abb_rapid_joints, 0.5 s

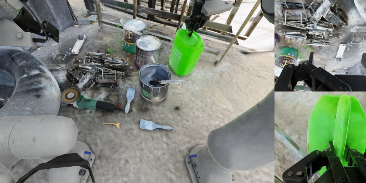R joints 10 11 -8 -106 0 118 -23, 607 -282 265, 0 -1 -100, -40 92 -1, 21. L joints 3 -63 7 -160 4 126 6, 349 369 392, 47 3 -88, 1 100 4, 88. Camera -97 4 701, 57 2 -82, 3 -100 -1
T_ROB_R: MoveAbsJ [9.6,10.8,-7.8,-106.2,0.2,117.5,-22.8], vmax, fine, tool0;
T_ROB_R: g_MoveTo 21.2;
T_ROB_L: MoveAbsJ [3.0,-62.5,7.2,-159.9,4.3,126.1,6.4], vmax, fine, tool0;
T_ROB_L: g_MoveTo 87.6;

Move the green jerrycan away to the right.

T_ROB_R: MoveAbsJ [9.5,8.4,-7.6,-102.1,0.4,114.2,-23.1], vmax, fine, tool0;
T_ROB_R: g_MoveTo 0.3;
